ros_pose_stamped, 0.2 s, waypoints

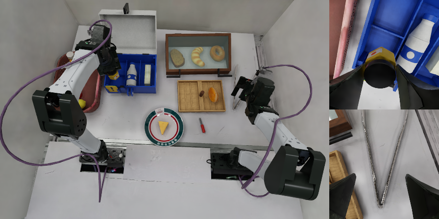R 336 -369 102, 78 -25 -57, -31 -95 0, 85. L 393 290 144, 43 18 -88, 39 -92 0, 48. Camera -26 25 839, 31 0 -95, 5 -100 2
right_pose: {position: {x: 0.3361, y: -0.3689, z: 0.1018}, orientation: {x: 0.874, y: -0.137, z: 0.460, w: 0.073}}
right_gripper: {position: 0.0852}
left_pose: {position: {x: 0.3928, y: 0.2901, z: 0.1441}, orientation: {x: -0.952, y: -0.191, z: -0.235, w: 0.047}}
left_gripper: {position: 0.0479}

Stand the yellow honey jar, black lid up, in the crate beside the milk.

right_gripper: {position: 0.0864}
left_pose: {position: {x: 0.4029, y: 0.2879, z: 0.1191}, orientation: {x: -0.948, y: -0.192, z: -0.252, w: 0.043}}
left_gripper: {position: 0.0043}
